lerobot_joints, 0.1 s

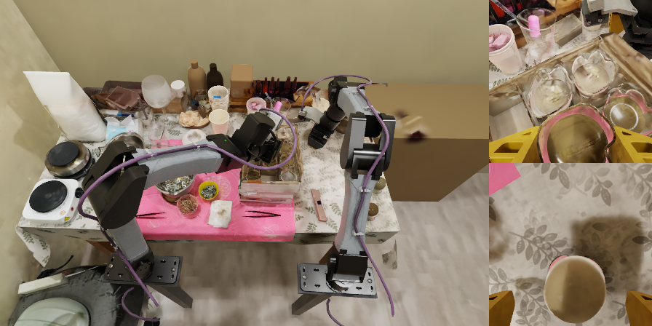R joints -2 135 113 -63 -13 -65, 477 -249 44, 10 22 -97, 90 -44 -1, 72. L joints -50 99 69 -9 -16 -12, 350 -70 177, 70 -40 -59, -50 -87 -1, 42. Camera -171 -28 840, 55 3 -84, 5 -100 0
{"right_j1.pos": -1.6, "right_j2.pos": 134.8, "right_j3.pos": 112.6, "right_j4.pos": -62.8, "right_j5.pos": -13.0, "right_j6.pos": -65.0, "right_grip.pos": 77, "left_j1.pos": -49.6, "left_j2.pos": 98.8, "left_j3.pos": 69.5, "left_j4.pos": -8.7, "left_j5.pos": -16.1, "left_j6.pos": -11.5, "left_grip.pos": 45}

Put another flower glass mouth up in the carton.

{"right_j1.pos": -1.3, "right_j2.pos": 135.8, "right_j3.pos": 111.7, "right_j4.pos": -60.2, "right_j5.pos": -13.5, "right_j6.pos": -63.4, "right_grip.pos": 77, "left_j1.pos": -49.7, "left_j2.pos": 99.9, "left_j3.pos": 68.2, "left_j4.pos": -6.0, "left_j5.pos": -16.0, "left_j6.pos": -11.6, "left_grip.pos": 0}
